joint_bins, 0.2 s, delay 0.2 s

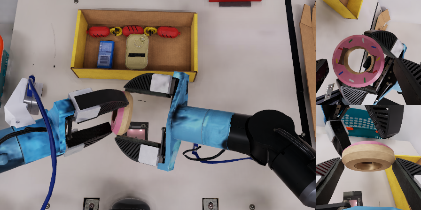R joints 28 78 -44 87 41 57, 243 30 345, 25 88 -41, 96 -17 23, 79. L joints -17 60 -40 -68 44 -8, 234 55 365, 41 -79 -45, 26 -37 89, 95. Camera 122 -29 834, 27 1 -96, 0 -100 -1

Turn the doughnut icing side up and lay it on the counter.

128 128 128 128 128 128 102 128 129 128 127 127 129 254
